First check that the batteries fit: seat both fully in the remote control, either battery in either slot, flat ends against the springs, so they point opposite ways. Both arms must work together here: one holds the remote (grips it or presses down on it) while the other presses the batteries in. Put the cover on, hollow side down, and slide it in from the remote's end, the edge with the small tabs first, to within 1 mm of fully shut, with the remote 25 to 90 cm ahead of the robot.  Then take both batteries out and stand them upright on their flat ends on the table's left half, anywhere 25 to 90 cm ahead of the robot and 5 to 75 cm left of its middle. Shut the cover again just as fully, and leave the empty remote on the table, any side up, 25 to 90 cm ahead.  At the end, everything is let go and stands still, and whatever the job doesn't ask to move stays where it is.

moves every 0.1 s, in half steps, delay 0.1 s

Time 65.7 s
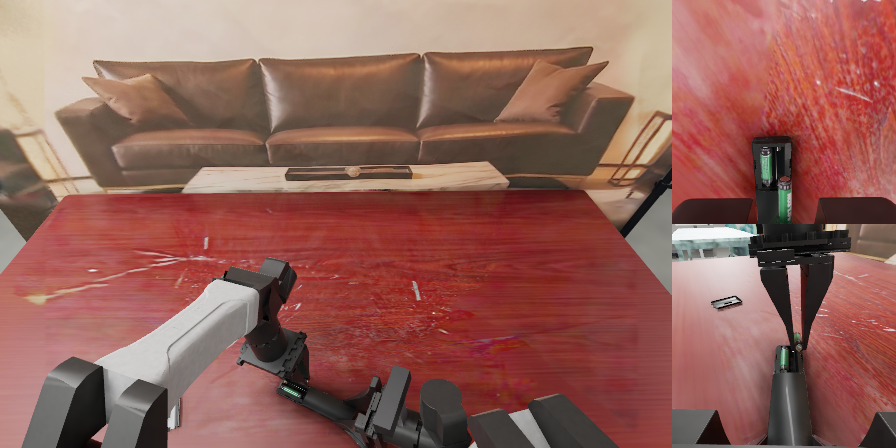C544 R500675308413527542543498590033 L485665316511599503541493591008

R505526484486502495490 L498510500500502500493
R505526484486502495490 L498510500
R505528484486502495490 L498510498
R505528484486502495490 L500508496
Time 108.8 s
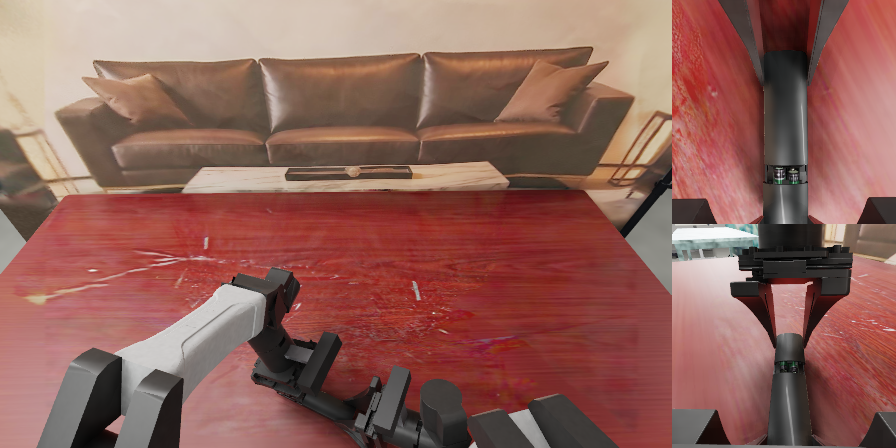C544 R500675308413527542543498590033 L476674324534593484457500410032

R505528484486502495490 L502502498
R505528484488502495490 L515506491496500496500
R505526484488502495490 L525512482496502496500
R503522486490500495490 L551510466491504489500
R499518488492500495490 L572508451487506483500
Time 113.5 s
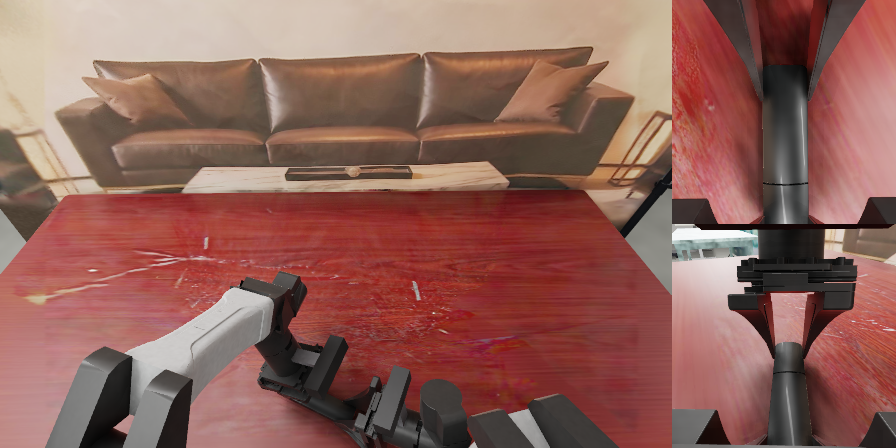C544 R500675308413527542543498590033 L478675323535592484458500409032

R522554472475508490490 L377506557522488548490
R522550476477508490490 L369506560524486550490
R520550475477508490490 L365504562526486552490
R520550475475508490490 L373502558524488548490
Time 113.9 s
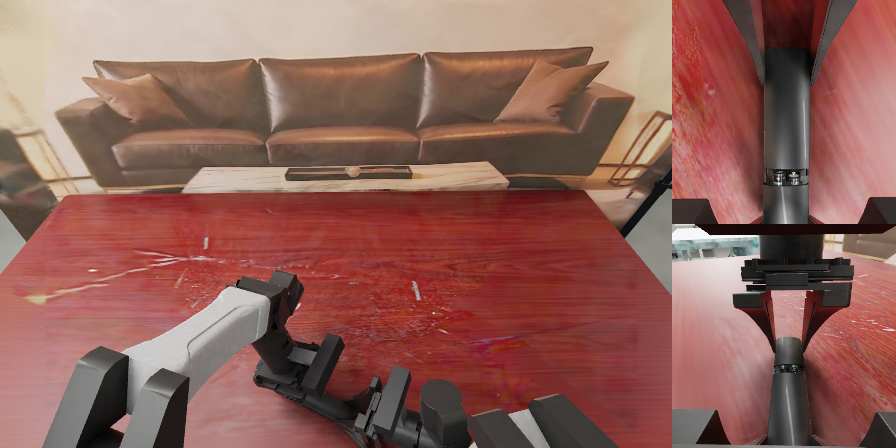C544 R500675308413527542543498590033 L473675325530595487460500408032

R520550475475508490490 L404500545519492538490
R522550476477508490490 L435498533514498527490
R516542479481506492490 L477500514502506504490
R509532485485504493490 L508502501493512481490
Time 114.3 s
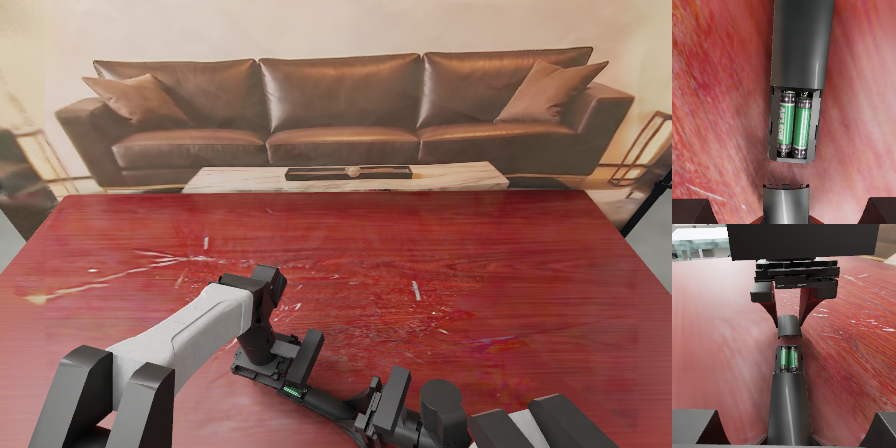C544 R500675308413527542543498590033 L461675331515599496464502407032

R505526486486502495490 L523500492485514467490
R503524488488502495490 L533494483477514458490
R503526484488502495490 L511480493482510469490
R505526484486502495490 L490472499487508481490
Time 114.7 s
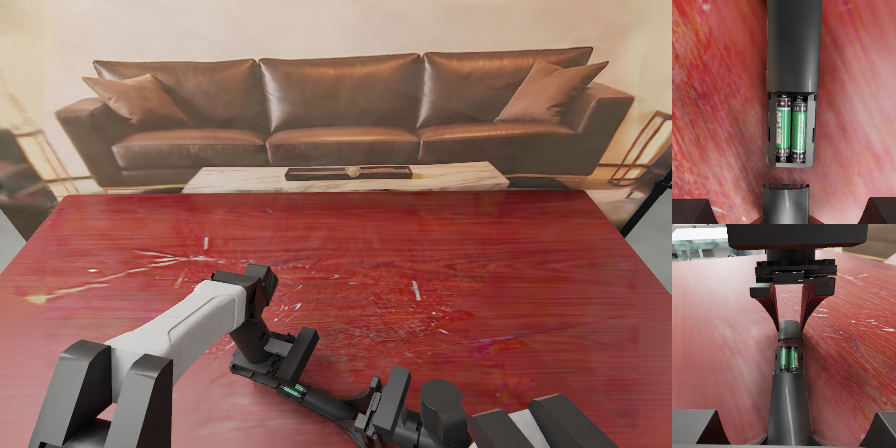C544 R500675308413527542543498590033 L463676331527596490460502408032

R505528484486502495490 L478472502493506489490
R505528484486502495490 L472476504494504496490
R505528484486502495490 L474484502492504497490
R505526484486502495490 L478488500492504497490
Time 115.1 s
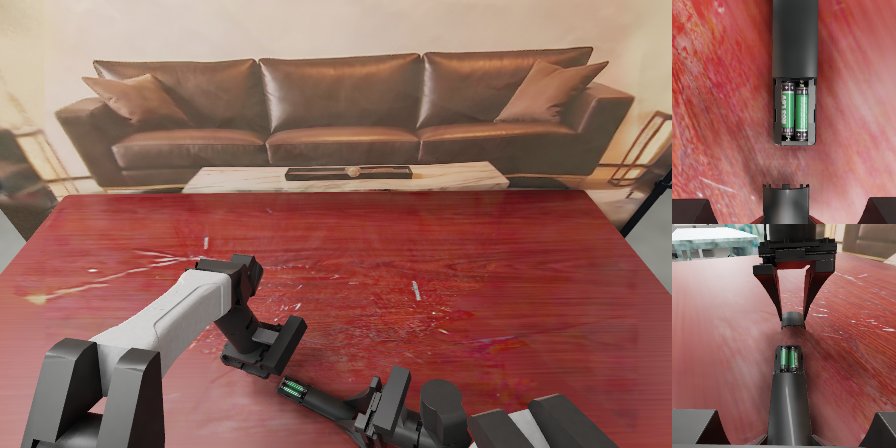C544 R500675308413527542543498590033 L460673334531594489458503409032

R505526484486502495490 L486498497494502498490
R505528484486502495490 L491504489494502498490
R505528484486502495490 L497508490
R505528484486502495490 L497514488
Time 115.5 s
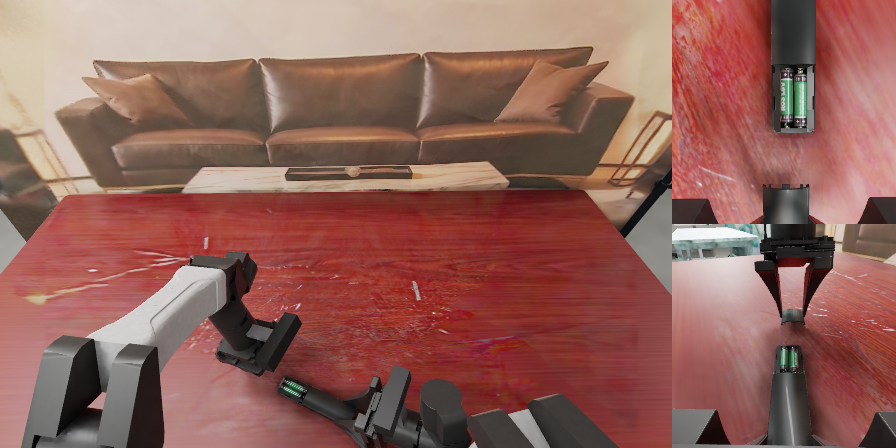C544 R500675308413527542543498590033 L458673335531594488457503410032

R505528484486502495490 L497516484494500498490
R505528484486502495490 L499514484492500495490
R505526484486502495490 L505510488494500494490
R505528484486502495490 L504504496498500494490
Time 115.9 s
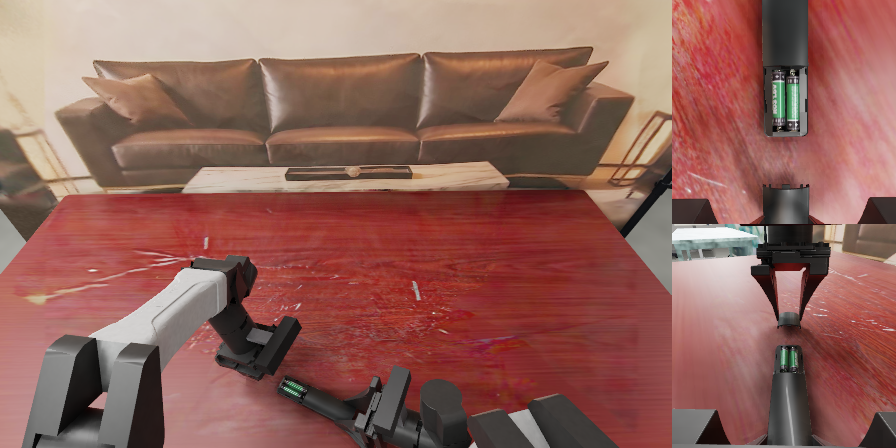C544 R500675308413527542543498590033 L458675333531594486457501410032

R505528484486502495490 L502502496
R505528484486502495490 L500504496
R505526484486502495490 L500502496
R505526484486502495490
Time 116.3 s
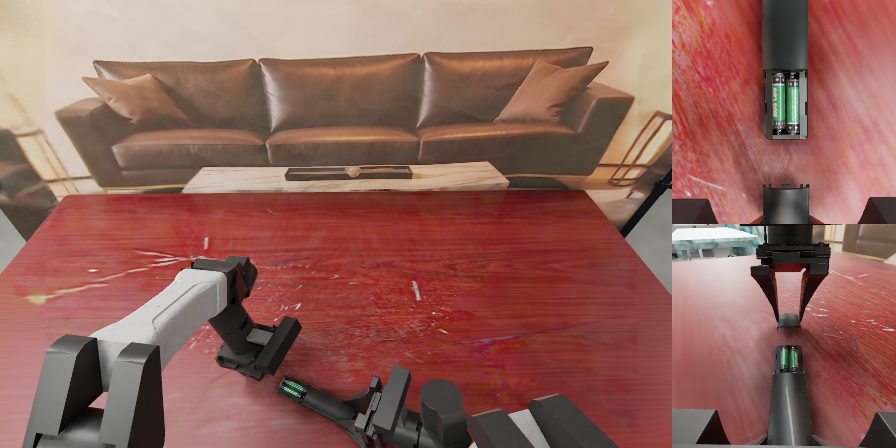C544 R500675308413527542543498590033 L458675333532594486457501410032

R505528484486502495490
R505528484486502495490
R505528484486502495490
R505526484486502495490
R505526484486502495490
R505528484486502495490
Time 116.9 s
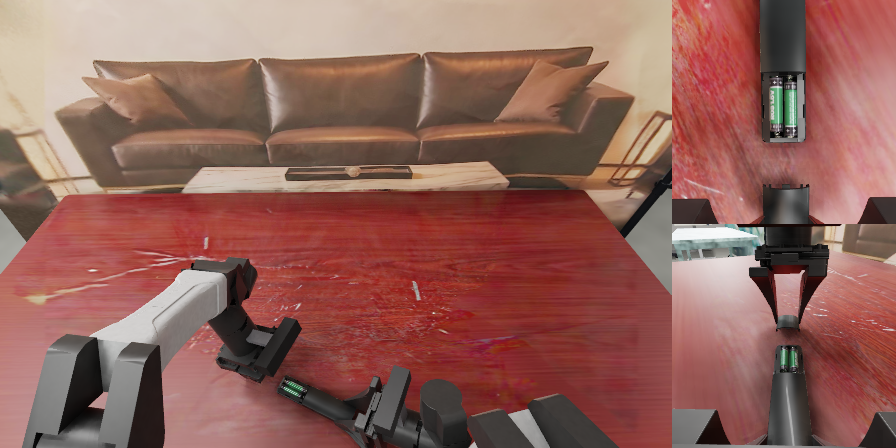C544 R500675308413527542543498590033 L459675332533593485457501410032

R505528484486502495490
R505526484486502495490
R505528484486502495490
R505528484486502495490 L501494512504500500490
R505528484486502495490 L502490522506500498490
R505528484486502495490 L501502510502500500490
R505526484486502495490 L500512500498500500490
R505528484486502495490 L499510492496500502527
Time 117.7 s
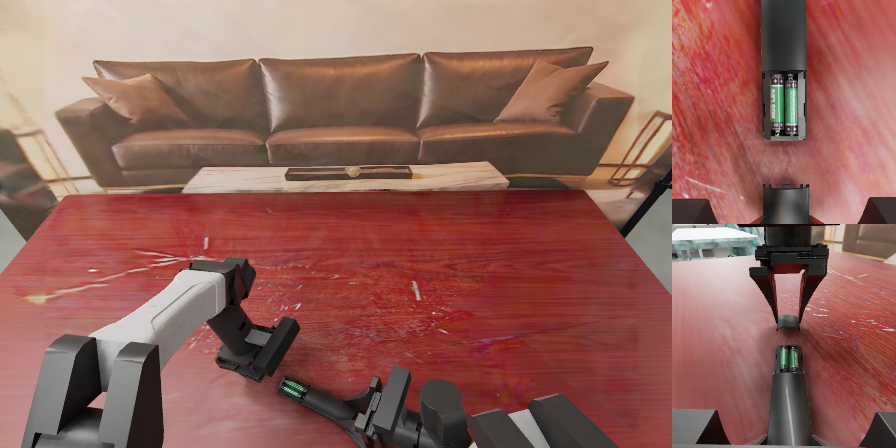C544 R500675308413527542543498590033 L458675332534593485457501410032

R505528484486502495490 L497510484492500501527
R505526484486502495490 L497508484492500501520
R505528484486502495490 L497506486492498501500
R505528484486502495490 L500474500500500500500
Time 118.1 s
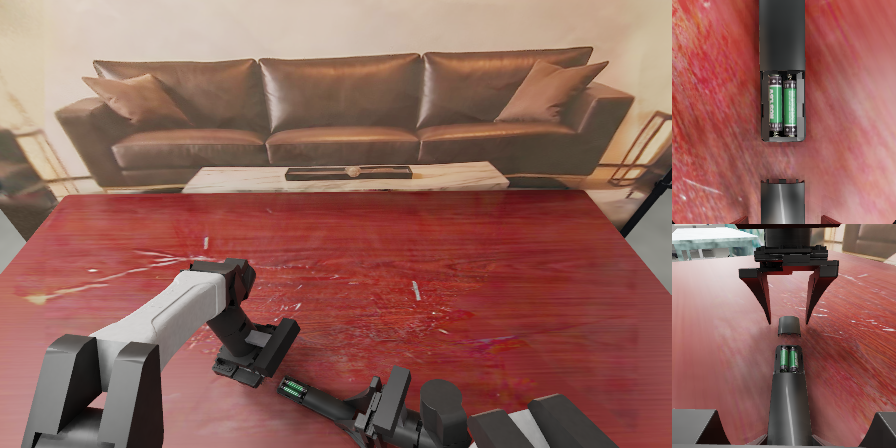C544 R500675308413527542543498590033 L458676332534593485457501410058

R505528484486502495490 L501440512508500499500
R505528484486502495490 L509426509508494503492
R505528484486502495490 L516414505510488505492
R505526484486502495490 L520426496510474507500
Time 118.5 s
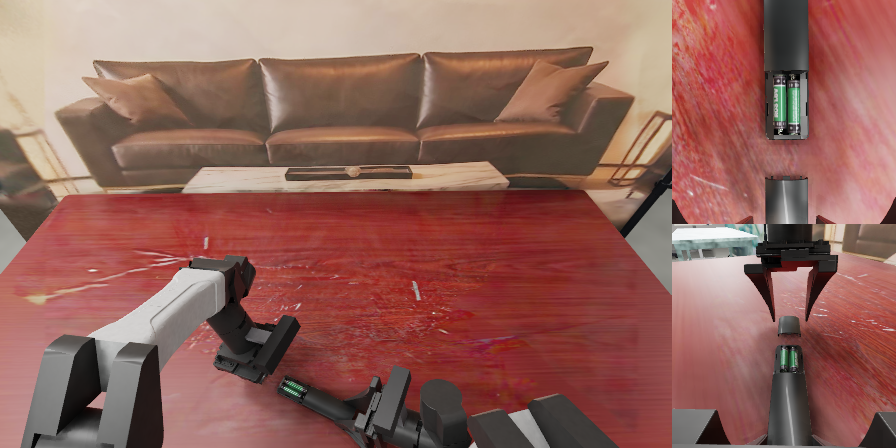C544 R500675308413527542543498590033 L459674333534593486458502409049

R505528484486502495490 L521442488507460509500
R505528484486502495490 L525454482505450512500
R505528484486502495490 L523468484505446514500
R505528484486502495490 L521470492507442515500
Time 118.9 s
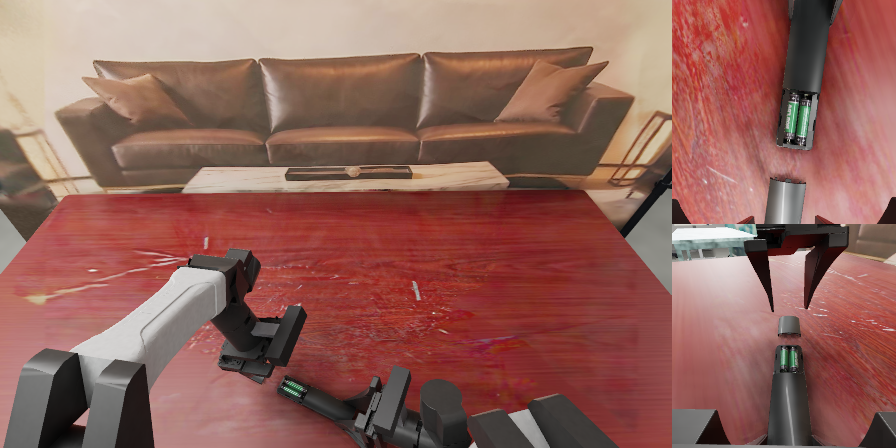C544 R500675308413527542543498590033 L461668331534594492473502404048

R505526484486502495490 L518466497509440515500
R505528484486502495490 L518462499509438515500
R505528484486502495490 L520462500509438515500
R505528484486502495490 L524456506511438513500
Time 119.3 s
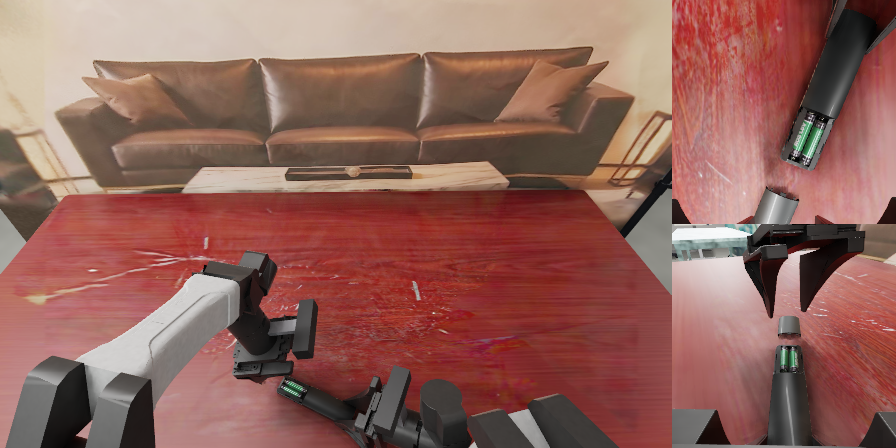C544 R500675308413527542543498590033 L464667329529596500498500400048

R505528484486502495490 L527450510513438511500
R505526484486502495490 L522462500507438513500
R505528484486502495490 L519474489499438516500
R505528484486502495490 L519474489499438516500
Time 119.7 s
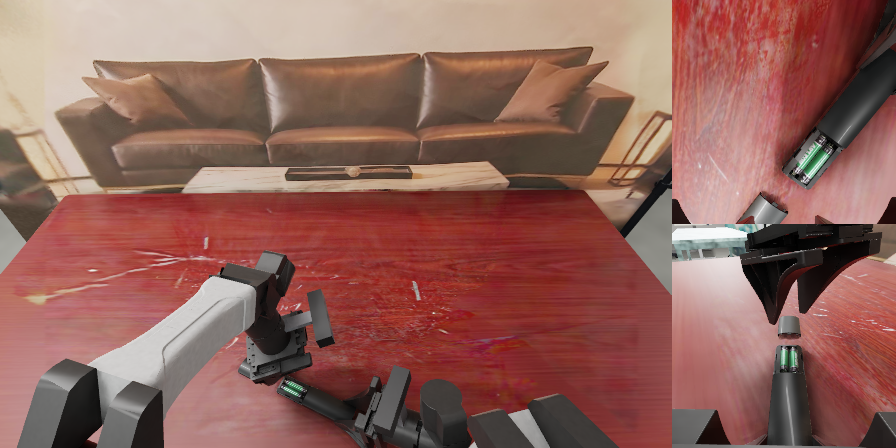C544 R500675308413527542543498590033 L467667326524597505524499403048

R505528484486502495490 L523474492499436516500
R505528484486502495490 L523480490497436516500
R505526484486502495490 L523486484495438516500
R505526484486502495490 L520494479491438515500
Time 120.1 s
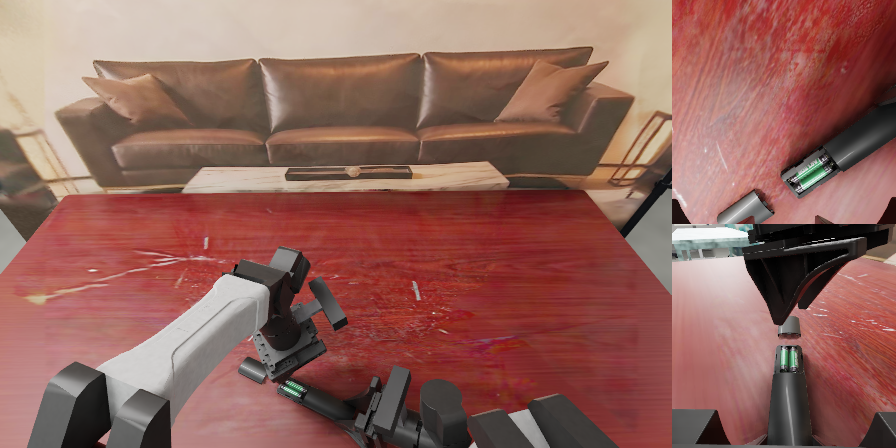C544 R500675308413527542543498590033 L470664326518598511550501413048

R505528484486502495490 L518498475487438515500
R505528484486502495490 L518498475487438515500
R505526484486502495490 L520496475487438515500
R505526484486502495490 L520496473487440515500
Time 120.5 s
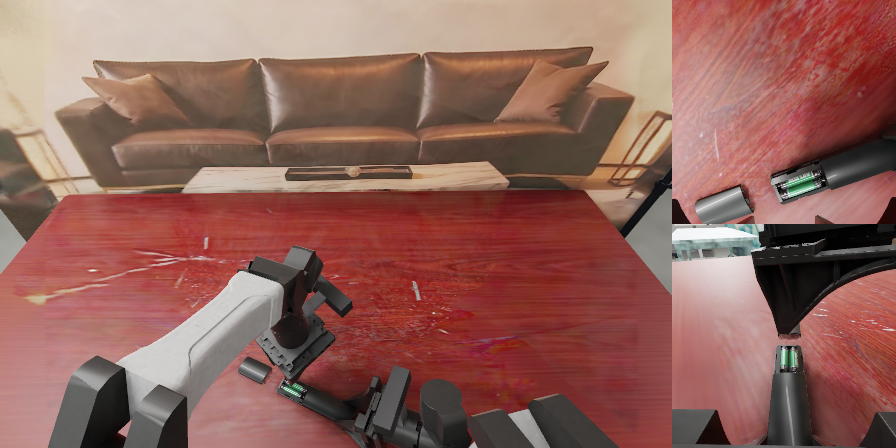C544 R500675308413527542543498590033 L473664323512599511571499430048

R505528484486502495490 L520496473487440515500
R505528484486502495490 L518510473487452513500
R505526484486502495490 L516522475489464513500
R505526484486502495490 L512524479491476511500
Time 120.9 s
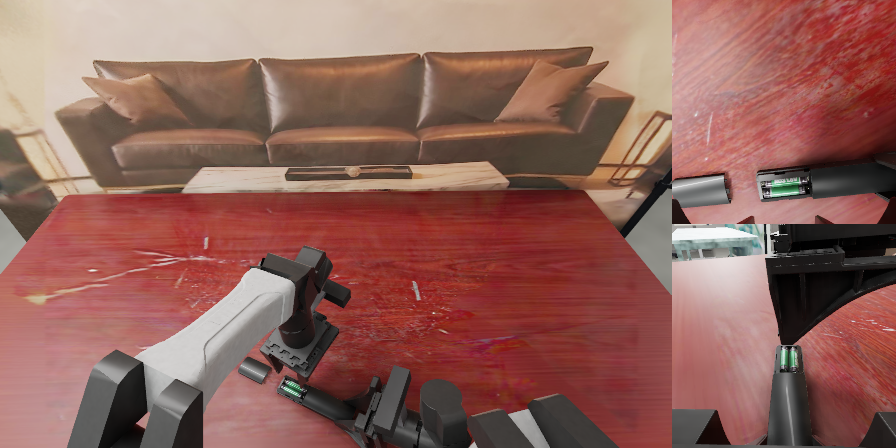C544 R500675308413527542543498590033 L476665320507599508586498449048

R505528484486502495490 L503524484493484510500
R505528484486502495490 L495522490495488508500
R505528484486502495490 L490522493495492508500
R505526484486502495490 L488524499496494506500
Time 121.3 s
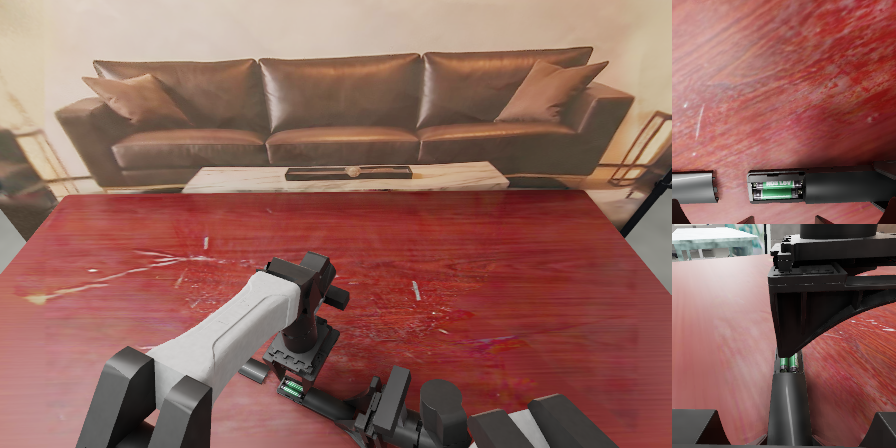C544 R500675308413527542543498590033 L477667318505600505589497455048

R505526484486502495490 L492520503498494506500
R505528484486502495490 L492524503498494506500
R505528484486502495490 L490526503498496506500
R505528484486502495490 L490526503498496506500
